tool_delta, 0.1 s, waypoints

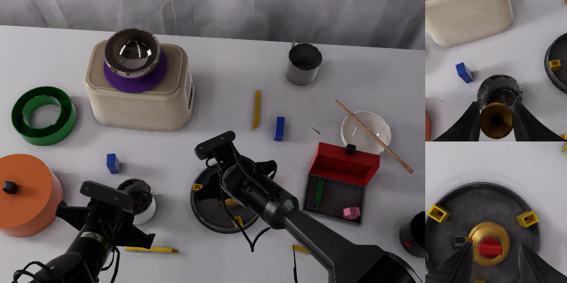R 41 877 334, -4 93 36, 92 -10 37, 39. L -169 768 246, 9 69 71, 94 19 -30, 27. Camera 981, 0 90 44, 100 0 0

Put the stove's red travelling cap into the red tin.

R500500502500499502501 L500500499501500500473
